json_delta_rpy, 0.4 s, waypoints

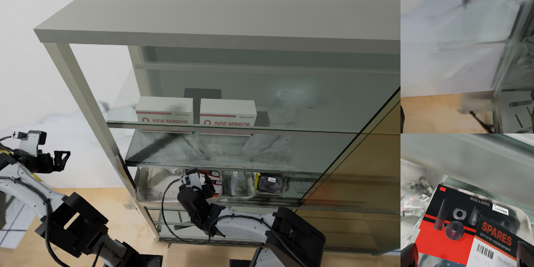R 286 12 142, 94 10 -33, 21 -93 30, 76. L 275 511 294, 83 1 -55, 0 -100 -1, 98. Camera -123 -14 877, 66 2 -75, 5 -100 1

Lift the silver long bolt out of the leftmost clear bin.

{"right": {"position": {"x": -11.8, "y": 41.8, "z": -2.5}, "rotation": {"roll": -16.8, "pitch": 4.4, "yaw": 13.3}, "grip": 0.59}, "left": {"position": {"x": 0.0, "y": -0.1, "z": 0.2}}}
